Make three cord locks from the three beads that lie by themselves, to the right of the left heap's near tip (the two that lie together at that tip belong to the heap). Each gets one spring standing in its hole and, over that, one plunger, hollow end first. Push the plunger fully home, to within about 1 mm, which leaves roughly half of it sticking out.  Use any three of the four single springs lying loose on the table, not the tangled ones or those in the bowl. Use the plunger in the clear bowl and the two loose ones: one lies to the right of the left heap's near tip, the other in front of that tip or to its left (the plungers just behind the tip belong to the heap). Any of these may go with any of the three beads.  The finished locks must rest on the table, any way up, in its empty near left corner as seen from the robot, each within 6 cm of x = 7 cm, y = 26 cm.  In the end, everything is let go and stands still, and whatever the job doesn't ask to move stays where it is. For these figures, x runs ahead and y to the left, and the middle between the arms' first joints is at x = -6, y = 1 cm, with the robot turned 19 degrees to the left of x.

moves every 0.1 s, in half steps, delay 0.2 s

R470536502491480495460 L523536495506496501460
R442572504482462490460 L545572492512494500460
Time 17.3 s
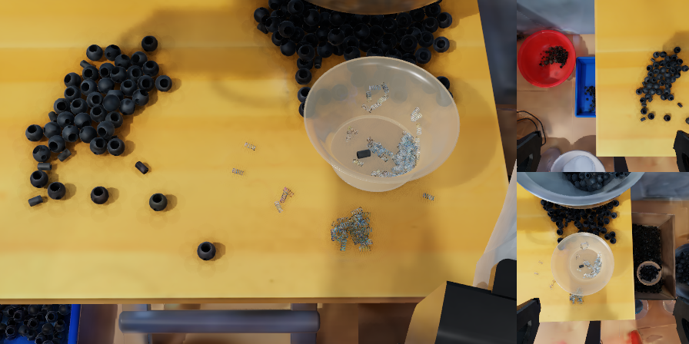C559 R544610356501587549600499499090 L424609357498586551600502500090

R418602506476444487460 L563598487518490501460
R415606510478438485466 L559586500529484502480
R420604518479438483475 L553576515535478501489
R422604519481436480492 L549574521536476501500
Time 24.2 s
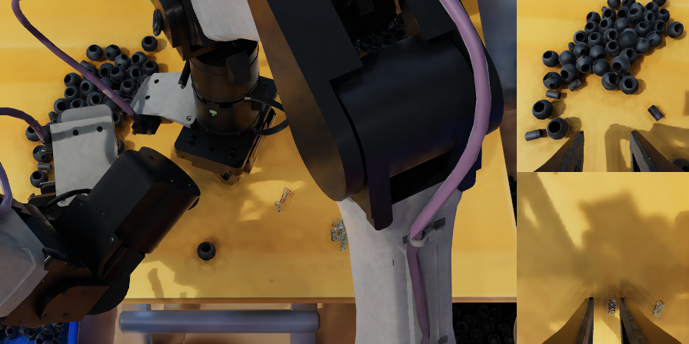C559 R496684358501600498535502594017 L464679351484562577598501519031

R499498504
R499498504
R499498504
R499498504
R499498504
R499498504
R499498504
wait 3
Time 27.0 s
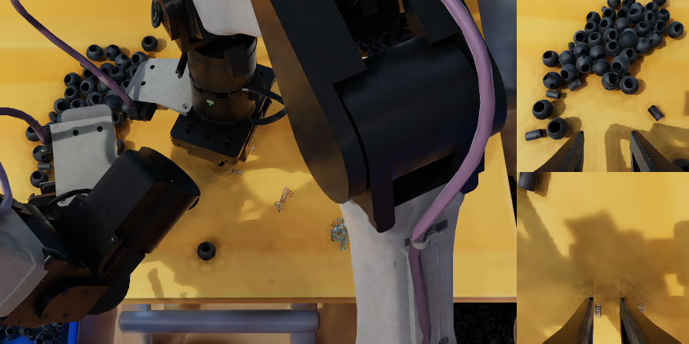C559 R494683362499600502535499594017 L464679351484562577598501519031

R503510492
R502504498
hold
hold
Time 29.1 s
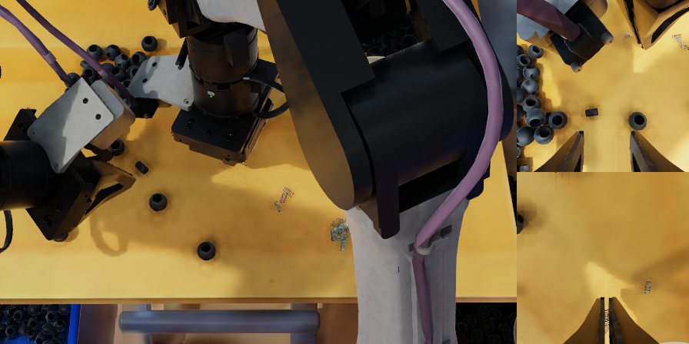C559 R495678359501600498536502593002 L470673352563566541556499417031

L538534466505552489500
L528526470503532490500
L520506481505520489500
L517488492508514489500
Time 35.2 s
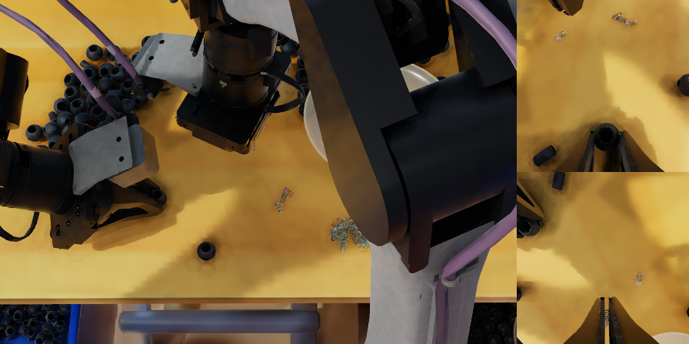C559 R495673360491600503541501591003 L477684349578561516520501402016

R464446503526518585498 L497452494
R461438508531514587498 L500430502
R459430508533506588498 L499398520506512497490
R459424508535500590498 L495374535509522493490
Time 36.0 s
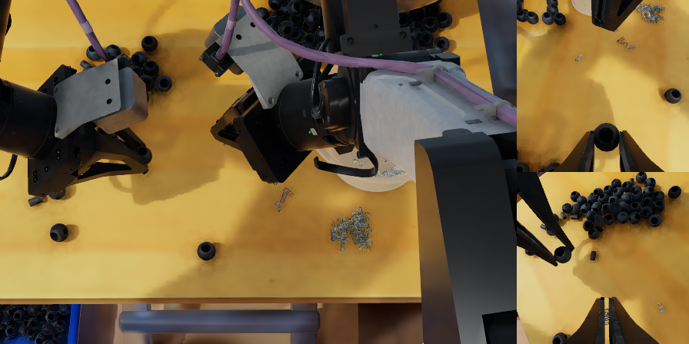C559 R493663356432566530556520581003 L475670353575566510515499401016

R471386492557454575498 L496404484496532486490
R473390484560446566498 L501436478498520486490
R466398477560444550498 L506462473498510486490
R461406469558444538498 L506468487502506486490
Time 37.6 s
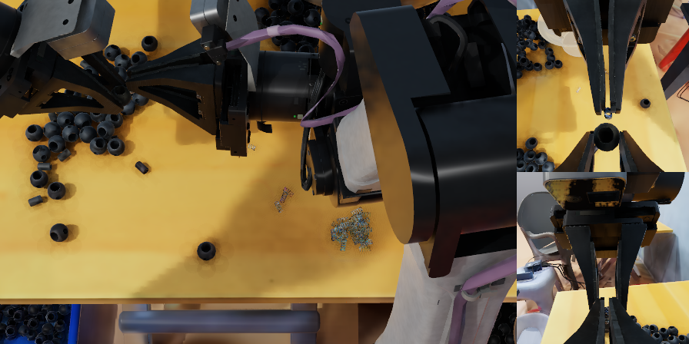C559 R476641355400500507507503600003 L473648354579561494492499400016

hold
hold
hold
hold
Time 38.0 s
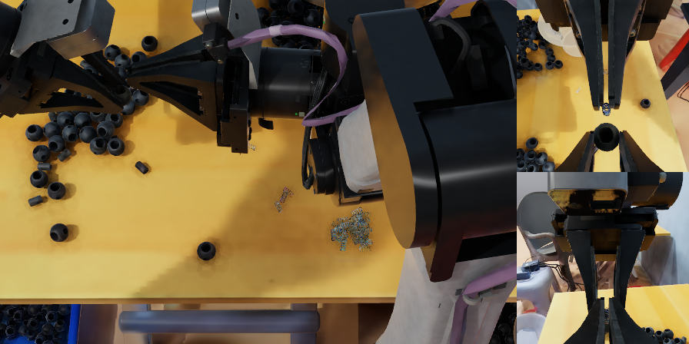C559 R476640355400500507507501600002 L473648354579561494492499400016

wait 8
R494504499
R488504502
R484506502
R484506504
R480508505
R485508506
R487508508
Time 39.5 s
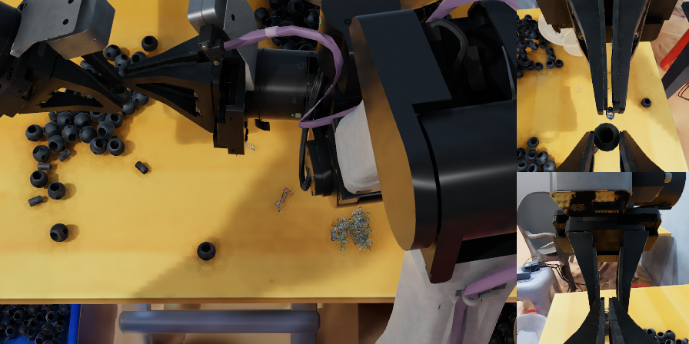C559 R475640355400500507507501600002 L473648354579561494492500400016

R491506507
R493504507
R493504507
R493504507
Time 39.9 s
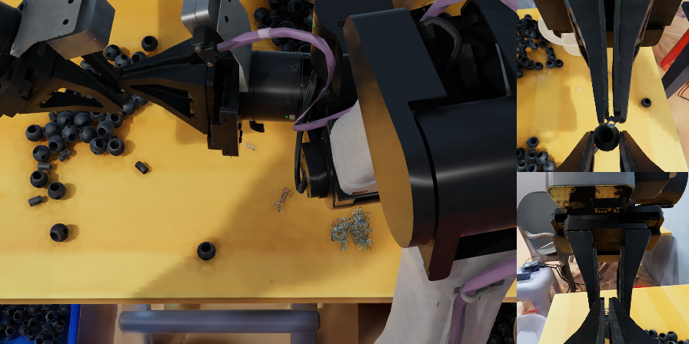C559 R474641355400500507507502600002 L472648354579562494492500400016

R493502507
R497498507
R499496504
hold
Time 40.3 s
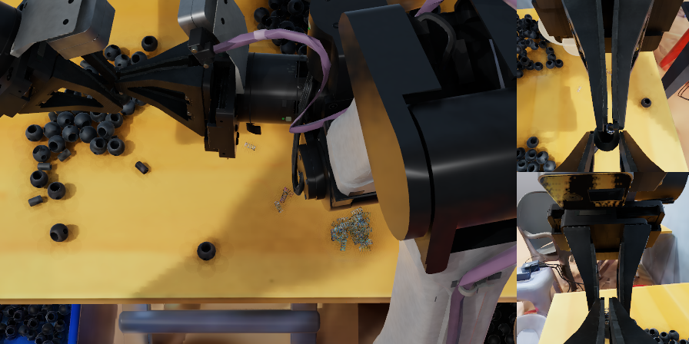C559 R474642355400500508508503600002 L472648354579562494493500400016

hold
hold
hold
R498504500
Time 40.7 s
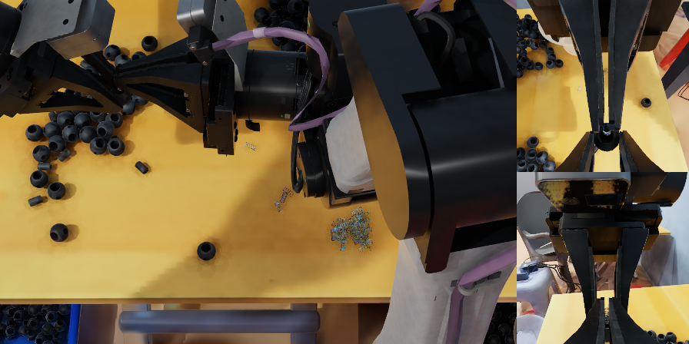C559 R473641356400500508508501600002 L472648354579562494493500400016

R496506501
R496506501
R498504500
hold
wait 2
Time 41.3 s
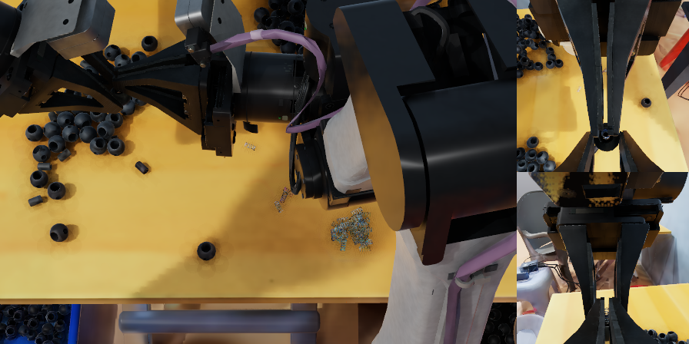C559 R473642356400500508508502600002 L472648354579562494493500400016

hold
R500500498
hold
hold
hold
hold
hold
hold
R499500496
R501500496
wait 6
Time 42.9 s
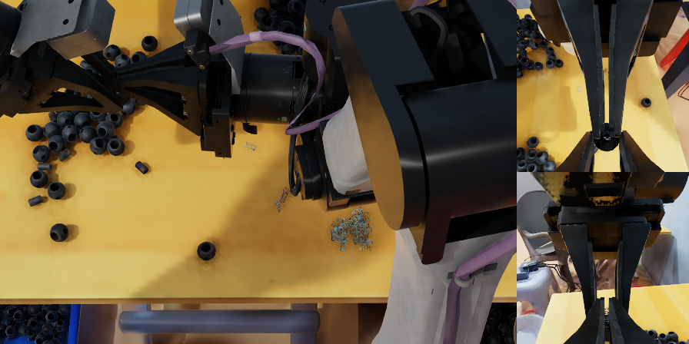C559 R473643356400500508508502600002 L472648354579562494493500400016

R502498502
R502498502502502500498
hold
hold
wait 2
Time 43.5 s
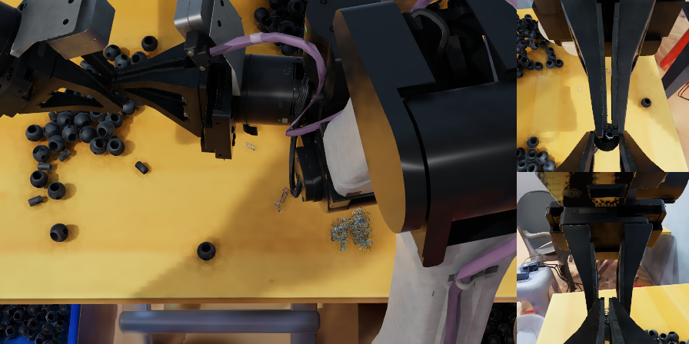C559 R473642355400500508508501600002 L472648354579562494493500400016

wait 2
R500504502
R501504504
R500502502
R498502502
hold
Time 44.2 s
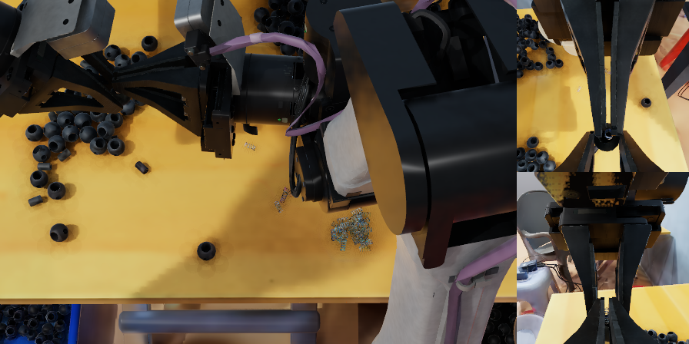C559 R473642355400500508508501600002 L472648354579562494493500400016

hold
hold
R501502504500502500498
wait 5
R500502500500500500514
R500500500500500500507
hold
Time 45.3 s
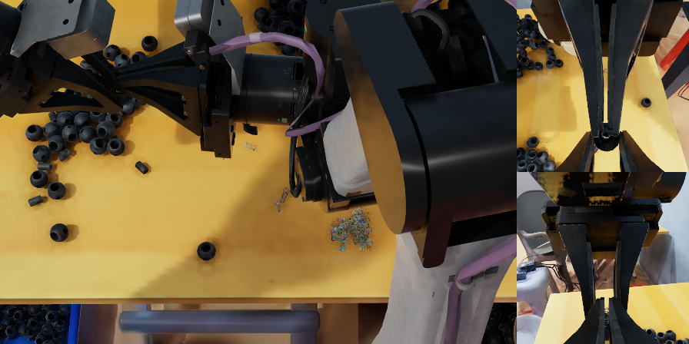C559 R473643356400500509509502600003 L472648354579562494493500400016

hold
hold
hold
hold
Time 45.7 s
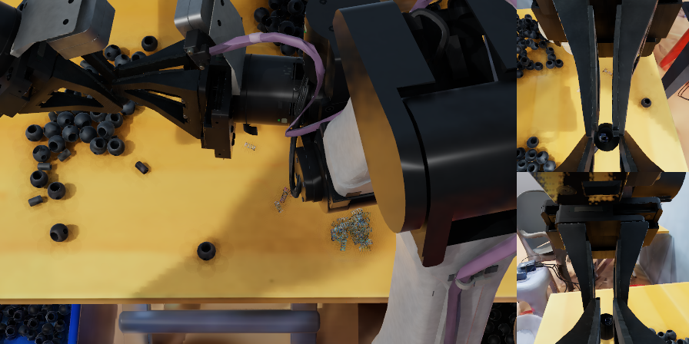C559 R473643356400500509509502600008 L472648354579562494493500400016

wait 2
R506490499
R512480498
R540476496
R568474492
R548502493475510493506 L467486499500490500490
R510532488447520485506 L435472497500480500490
R480556487430526474500 L408460495500472500490
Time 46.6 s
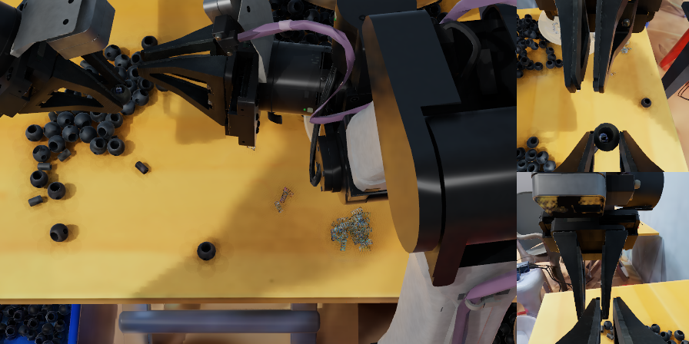C559 R480639359401500515515501599009 L472648355579562494493500400016

R475572497420534463500 L403454488500472500490
R483584507420538451500 L409456483500474500490
R488582512425536442500 L410460480498476500490
R493578507434532435500 L443474480496486501490
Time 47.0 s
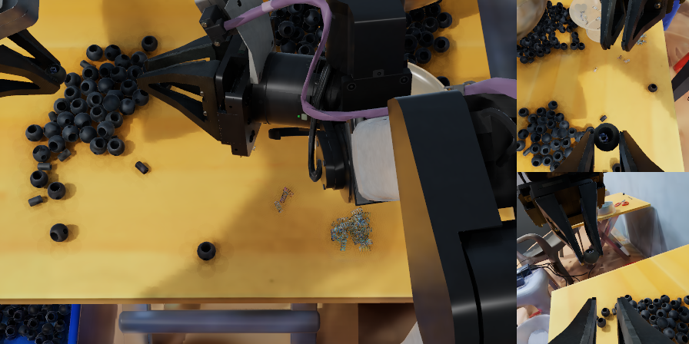C559 R478643357404516524527524593013 L458643356578561509511501401016

R498578500439528430500 L475486481
R501576494445522425500 L499496482496504501490
R505576491449516423500 L504498485498506500490
R508576489454512420500 L503498490
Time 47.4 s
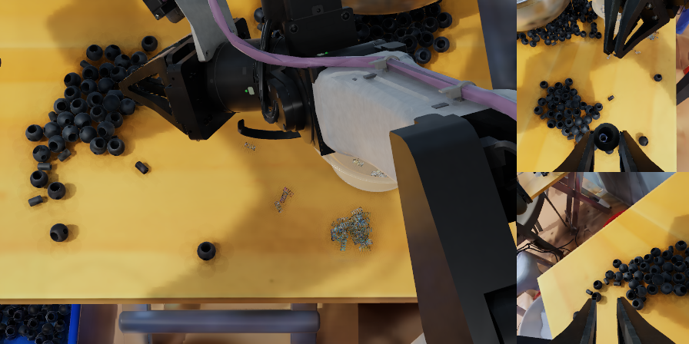C559 R474651360417549528549538579013 L448638355577561517522500402016

R514570484460506417500 L503498492
R516564482466502416500 L501498496
R518558481468498416500
R521554479472492417500
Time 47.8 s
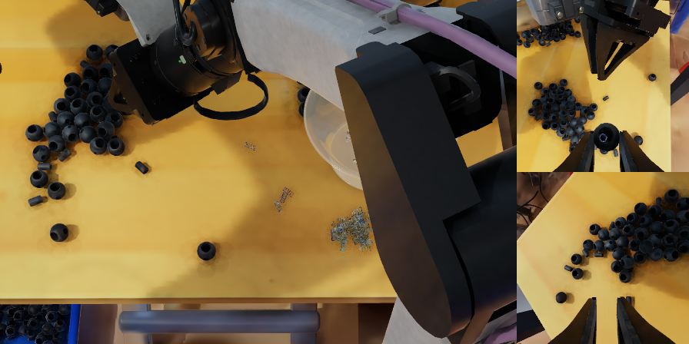C559 R471659362443580518565530570013 L448638354577561515520499402016

R525550478474490417500
R527552476479488426500
R529556476483488436500
R533568475485492454500
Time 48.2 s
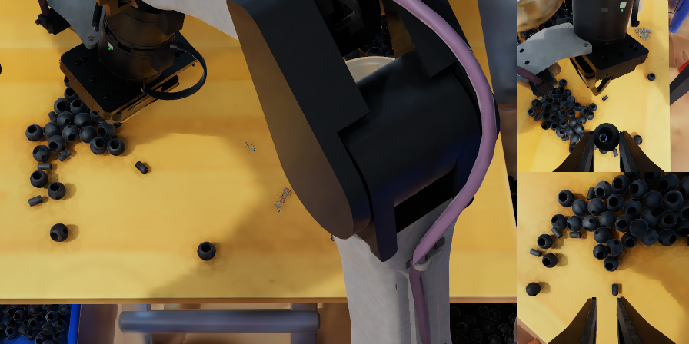C559 R469666363473596508570514570013 L448638353577562515519500402016

R530576482490496469500
R522552485493498483500
R514530486495498491500
R508512489497498494500
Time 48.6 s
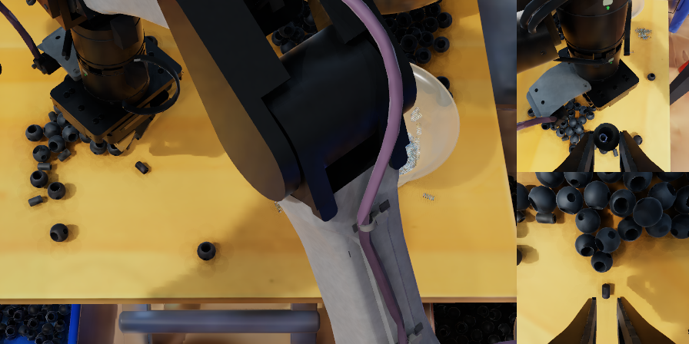C559 R471677362497600501569501573013 L448638353577562515519500402016

R505506489
R506506485495498497500
R506506483493498497500
R506506485493498497500
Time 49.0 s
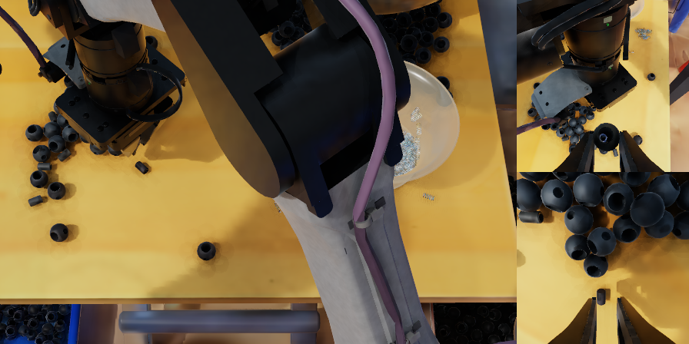C559 R472679362499600502569499573013 L448638353577562515519500402016

R504504487495498497500
R505504489
R503504492
R503504493
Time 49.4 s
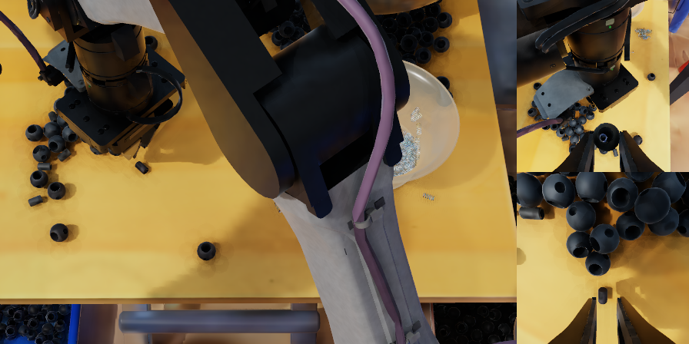C559 R472679361499600501568499573013 L448638353577562515519500402016

R502502498
hold
hold
hold
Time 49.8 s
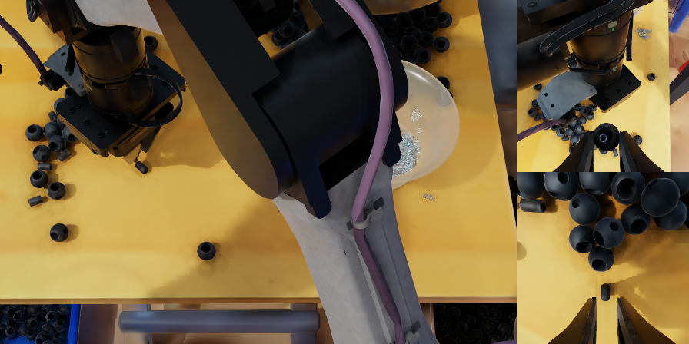C559 R472679360500600500568500573013 L448638353577562515519500402016

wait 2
R497506505500504502500
R495512507500506502500
R493518509500508502500
R492518511502510502500
R490512514502510502500
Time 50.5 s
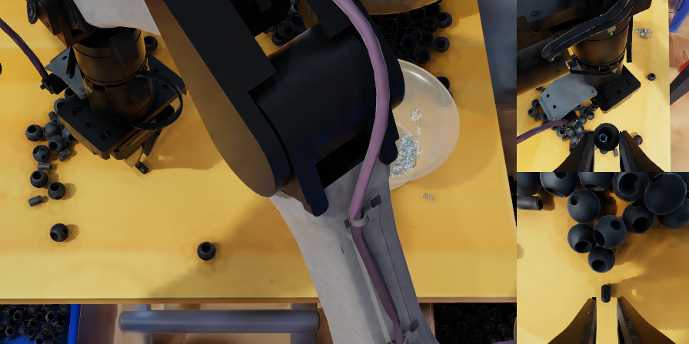C559 R472681360501600499568500573013 L448638354577562515519500402016

R490510512503510504500
R490508514505508503500
R488504514505506505500
R490502512505504505500
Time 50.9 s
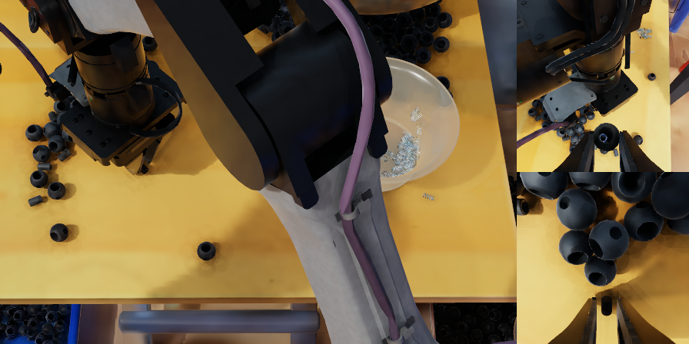C559 R472684360502600498570500572013 L448638354577562515519500402016

R491502509505504503500
R493502509503504504500
R495504507
R495504507
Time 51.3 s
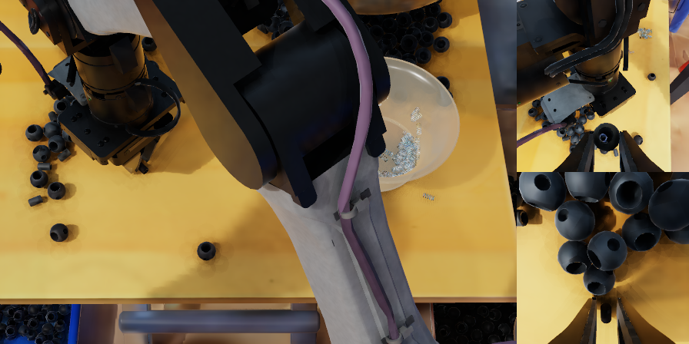C559 R472684361502600499570500571013 L448638354577562515519500402016

R495504507
R495504507
R495504507
R497504507
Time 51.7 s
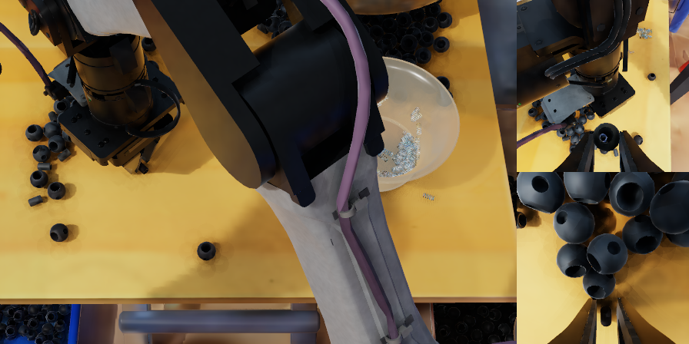C559 R472685361502600499570500571013 L448638354577562515519500402016

R497502505
R497502505
R497502505
R497502505
R499502504
R499502504
R499496504
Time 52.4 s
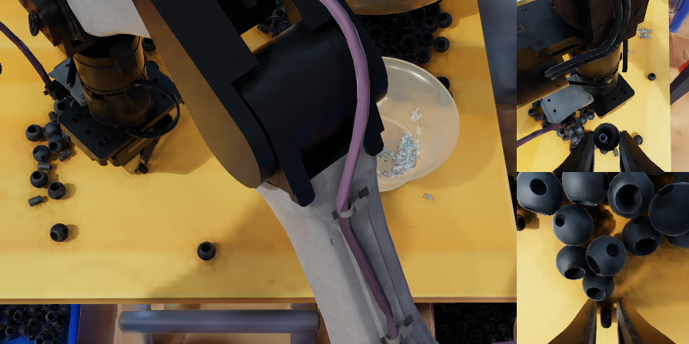C559 R472685361502600499571500571013 L448638354577562515519500402016

R498488502
R498486502
R498484502
R499484504
R497484507
R497484507
R497484505
R497484505
R497484505
R497486505
R497486505
R497486505
R497486505
R496488503
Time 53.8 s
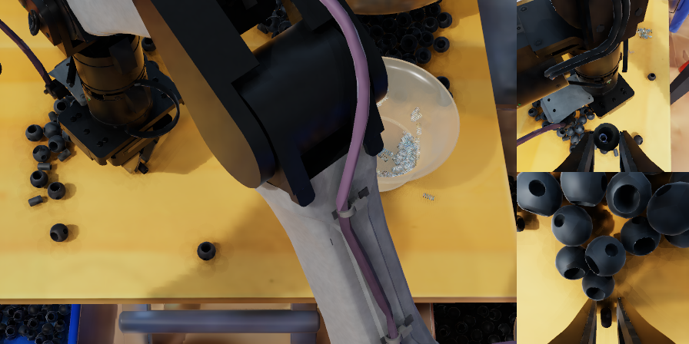C559 R472685361501600499571500570013 L448638354577562515519500402016

R498492502
R498494500
R498494502
R500498500
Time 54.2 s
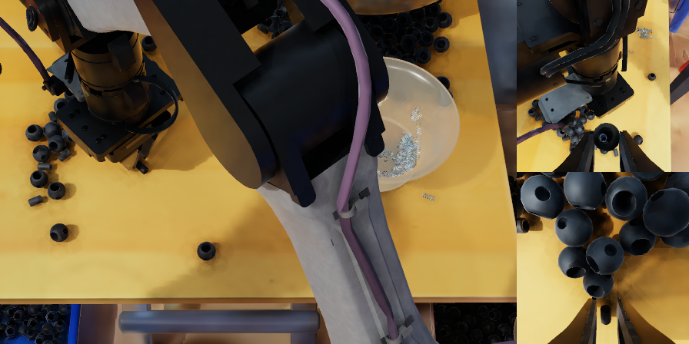C559 R471684361501600499571500570013 L448638354577562515519500402016

hold
R498500500
R498502498
R498506498
R500508500
R500510500
R500512500
R500514500
R500514498
R502516498
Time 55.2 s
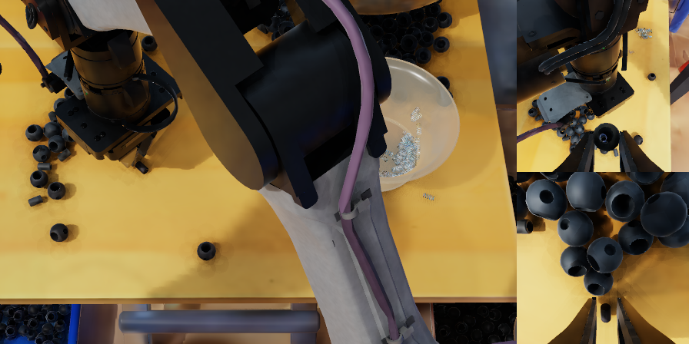C559 R471683362501600500571500570013 L448638354577562515519500402016

R502516498
R503518495
R503520495
R503520495
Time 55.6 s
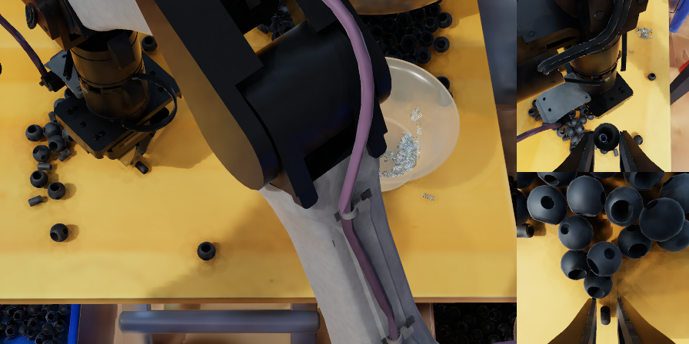C559 R471683362500600500571500570013 L448638354577562515519500402016

R505518493
R505520493
R505520493
R505518493
R505518493
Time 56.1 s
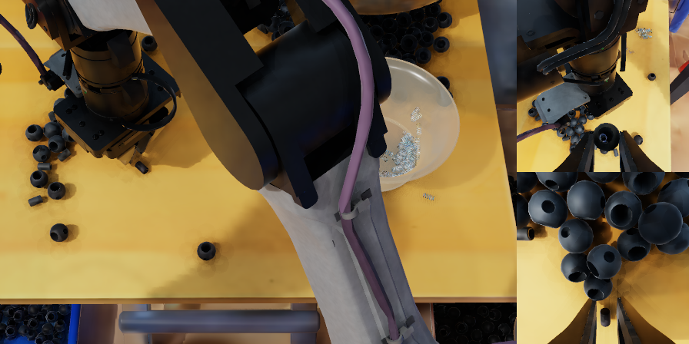C559 R470683363500600501571500570013 L448638354577562515519500402016

R505516493
R503514495
R503512495
R503510495
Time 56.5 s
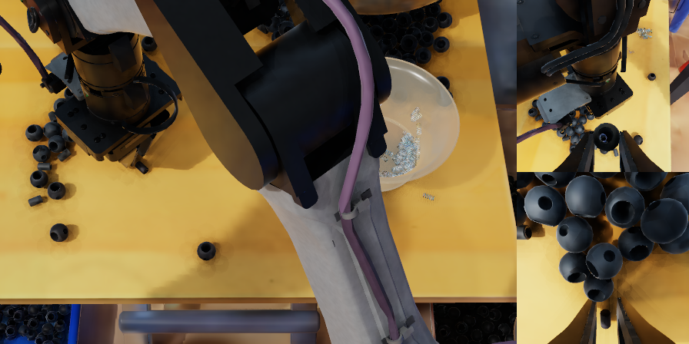C559 R471684362500600501571500570013 L448638354577562515519500402016

R502508498
R502504498
hold
hold
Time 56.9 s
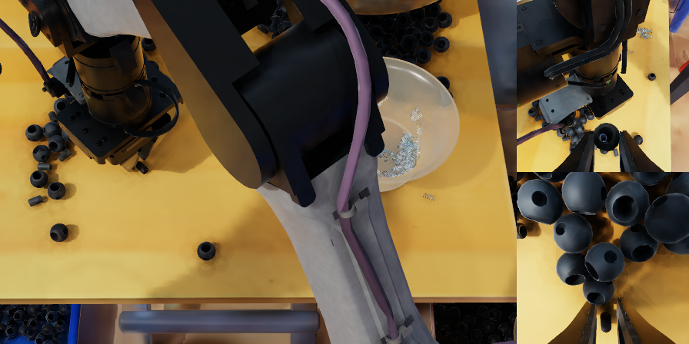C559 R471685362500600500571500570013 L448638354577562515519500402016

R500502500500500500486
R500502500500500500486
R502502500500500498495
R502502500500500498495
R502502500500500498495
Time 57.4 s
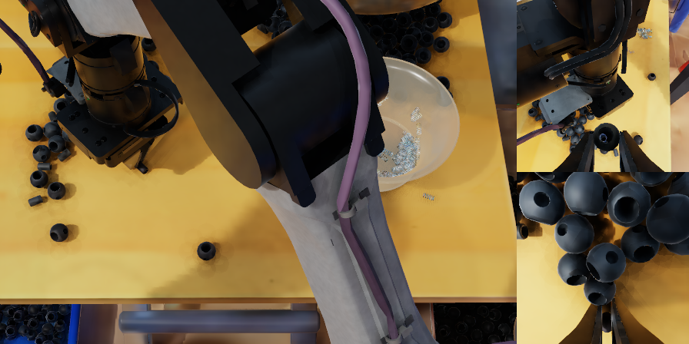C559 R471685362500600500571500570006 L448638354577562515519500402016

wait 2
R502488500
R500472498
R500450498
R498428502
R499412504507506519495
R502402502509510537495
R507402495514514557495
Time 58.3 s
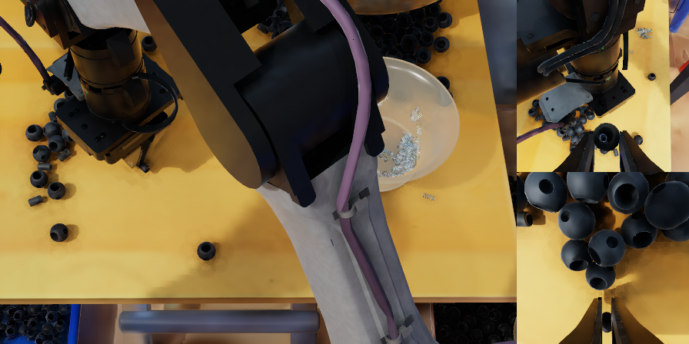C559 R471682361502600498571500570006 L448638354577562515519500402016

R505408503518516572495
R497420505523514579495
R483426510528510585495
R476420516535502586495
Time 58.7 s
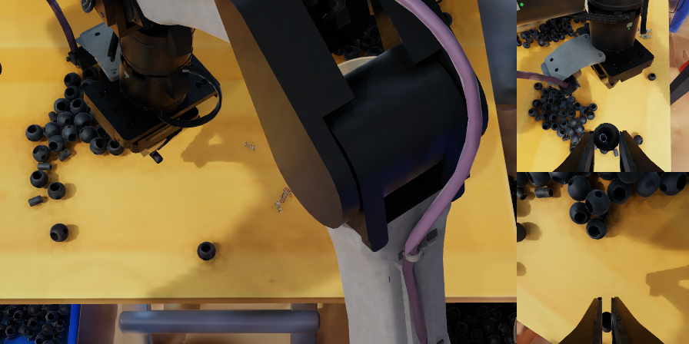C559 R477673358481598501576514563006 L448638354577562515519500402016

R475412520539498589495
R475404522547494588495
R479398519551488588495
R480392517559482585495 L533514501500510500490
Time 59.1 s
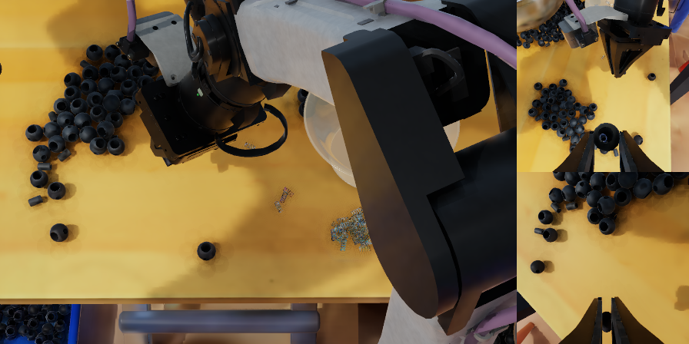C559 R480668355448585512572536559006 L448638354577562515519500402016

R484386518566476583495 L565528503500520500490
R488380514574470578495 L589540503500528500490
R493374509581464575495 L593548503498526498490
R498366502592456568495 L590550509498524498490
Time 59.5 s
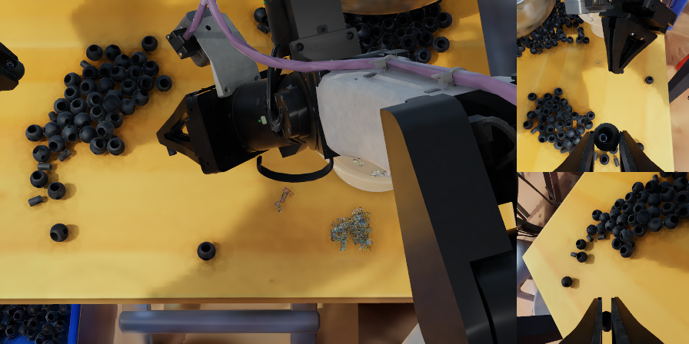C559 R482663355422557524557549566006 L455640353578562509511501401016

R505364495600452561495 L591554513495524497490
R512368486604446550495 L559542514495514497490
R517372475611442541495 L528530512495504497490
R510396474589454526495 L505516509
